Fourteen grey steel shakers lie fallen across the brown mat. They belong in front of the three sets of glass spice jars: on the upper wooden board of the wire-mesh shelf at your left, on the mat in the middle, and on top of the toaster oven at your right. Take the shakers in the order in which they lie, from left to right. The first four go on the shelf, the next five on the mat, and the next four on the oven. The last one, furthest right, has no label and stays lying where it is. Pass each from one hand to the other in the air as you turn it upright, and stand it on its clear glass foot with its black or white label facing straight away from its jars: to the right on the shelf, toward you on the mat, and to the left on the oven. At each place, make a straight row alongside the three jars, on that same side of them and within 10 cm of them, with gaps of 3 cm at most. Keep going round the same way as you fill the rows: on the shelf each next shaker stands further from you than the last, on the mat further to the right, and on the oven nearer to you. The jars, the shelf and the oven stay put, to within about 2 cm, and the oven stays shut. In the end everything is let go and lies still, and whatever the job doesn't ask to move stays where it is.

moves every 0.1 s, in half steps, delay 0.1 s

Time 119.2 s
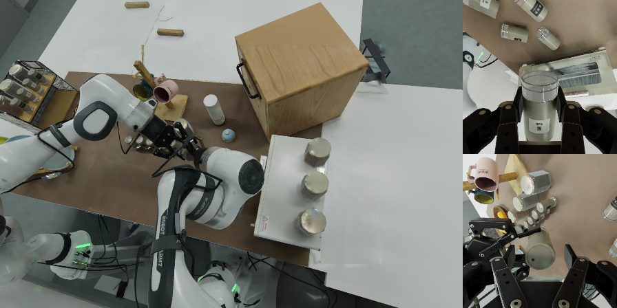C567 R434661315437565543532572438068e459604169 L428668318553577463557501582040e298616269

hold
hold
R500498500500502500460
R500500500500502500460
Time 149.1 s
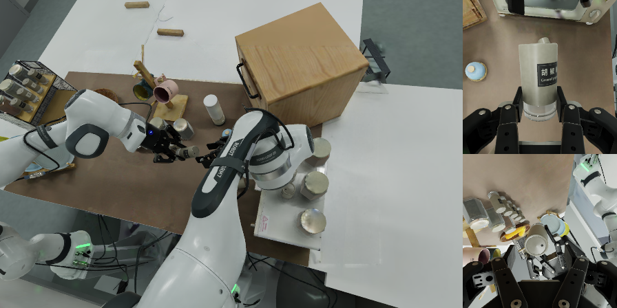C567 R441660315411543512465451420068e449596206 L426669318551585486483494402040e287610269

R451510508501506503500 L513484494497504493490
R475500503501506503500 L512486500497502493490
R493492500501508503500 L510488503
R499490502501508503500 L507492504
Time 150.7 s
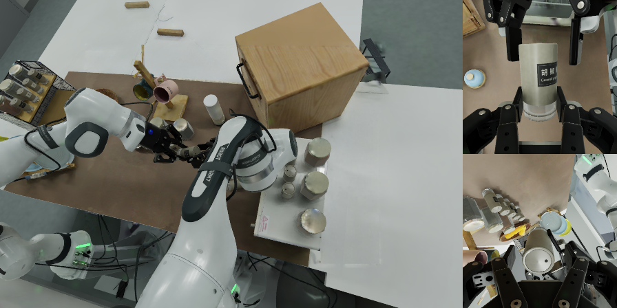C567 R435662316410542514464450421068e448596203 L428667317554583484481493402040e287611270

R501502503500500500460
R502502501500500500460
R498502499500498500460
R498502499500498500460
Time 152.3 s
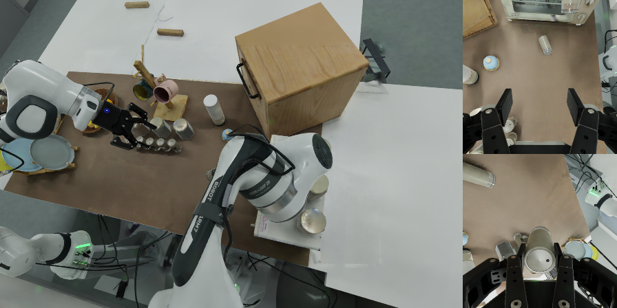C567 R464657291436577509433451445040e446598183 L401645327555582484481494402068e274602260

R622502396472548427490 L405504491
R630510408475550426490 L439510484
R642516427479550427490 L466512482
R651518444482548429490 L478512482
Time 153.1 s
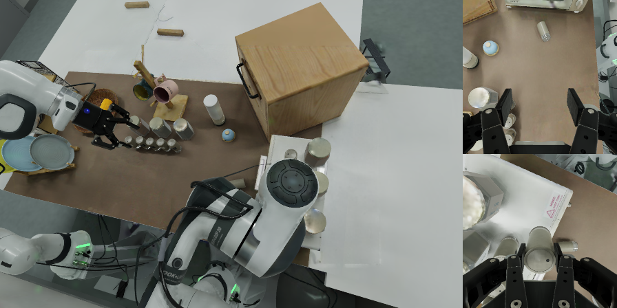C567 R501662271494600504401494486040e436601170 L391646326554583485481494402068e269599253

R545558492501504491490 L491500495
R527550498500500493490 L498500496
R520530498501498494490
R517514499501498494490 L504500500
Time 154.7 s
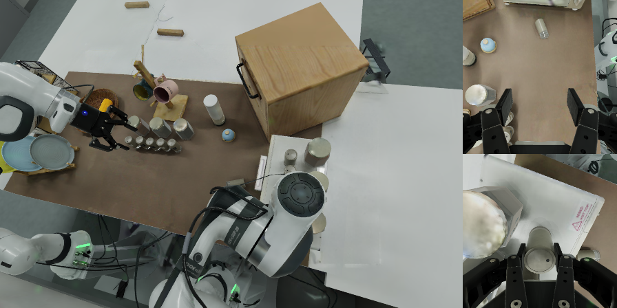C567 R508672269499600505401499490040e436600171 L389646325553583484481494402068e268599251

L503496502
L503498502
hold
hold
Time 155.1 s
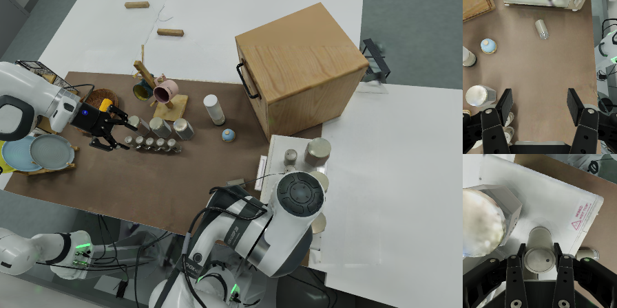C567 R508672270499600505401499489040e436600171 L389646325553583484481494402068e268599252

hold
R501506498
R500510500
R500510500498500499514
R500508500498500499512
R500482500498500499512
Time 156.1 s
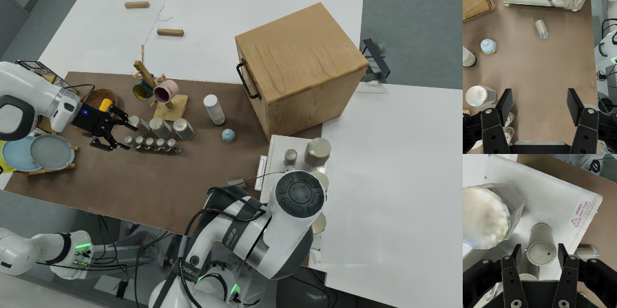C567 R507665270500600506401501488064e435601169 L389646325553583484481494402068e269599252

R361398528496502502524
R338424533497502505512
R329442532497502505500
R352456525496504507500
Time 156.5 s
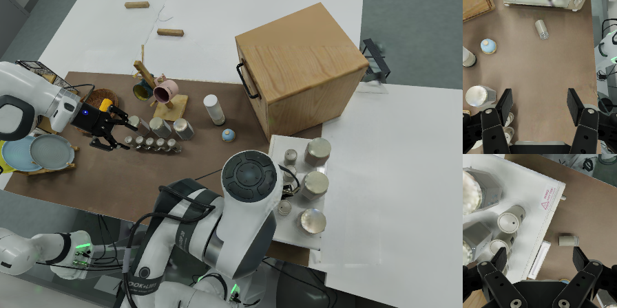C567 R490652275502600506401502488087e433603166 L389646325553583484481494402068e269599252

R375466518496504507500e466500505
R420478508496504507500e469496512
R454488503494504506500
R480496498494504506500
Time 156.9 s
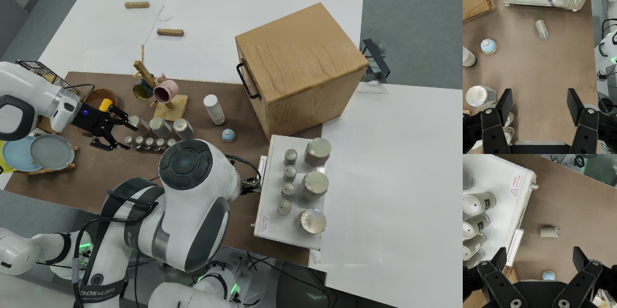C567 R474647278502600507401502487087e431604163 L390646325553583484481494402068e269599252

R488498497494504506500
R489498498494504506500
R488498497494504506500
R491498499494504506500
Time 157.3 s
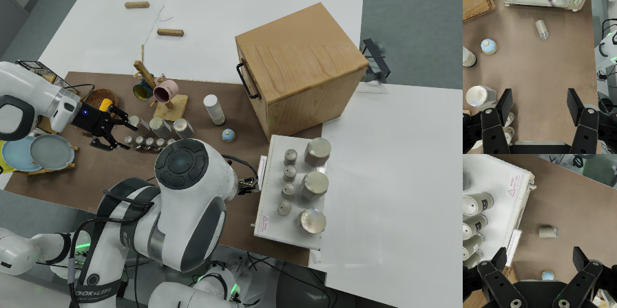C567 R472647277501600506401502488087e430604164 L390646325553583484481494402068e269599252

R496498502
R500498504
R501498503
R501498503
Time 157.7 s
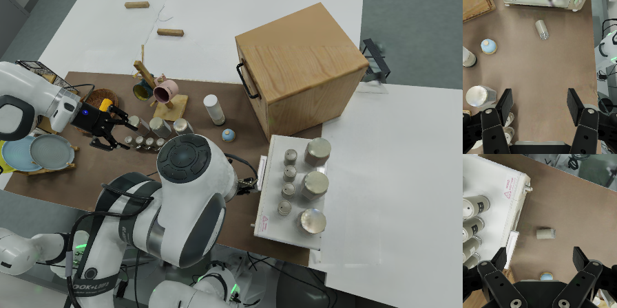C567 R472647278499600504401499490087e428603166 L390646325553583484481494402068e269599252

hold
hold
hold
hold
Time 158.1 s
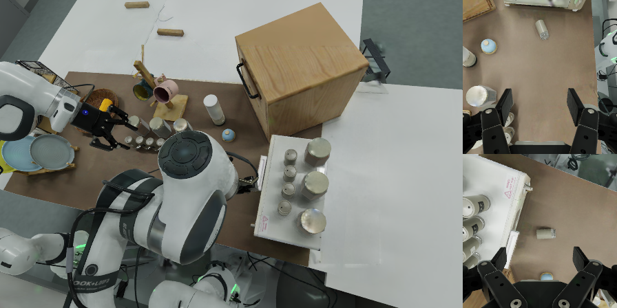C567 R472646278499600504401499490087e429603167 L390646325553583484481494402068e269599252

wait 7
R499504497
R499504497
R498504499
R498504499
R498504499
hold
hold
hold
hold
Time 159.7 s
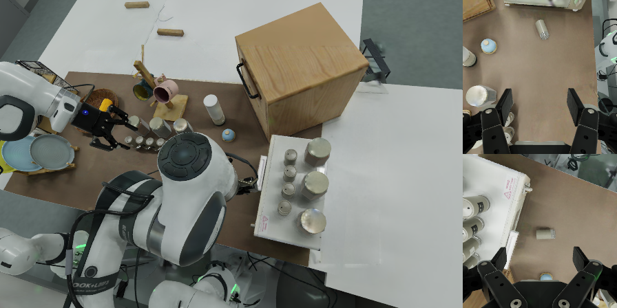C567 R471647277499600504401499489087e428603166 L390646325553583484481494402068e269599252

hold
hold
hold
hold
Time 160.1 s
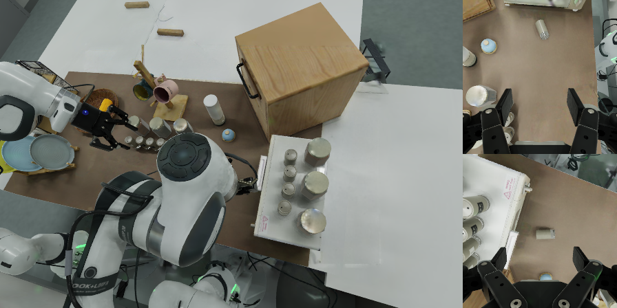C567 R471647277499600504401499489087e428603166 L390646325553583484481494402068e269599252

done
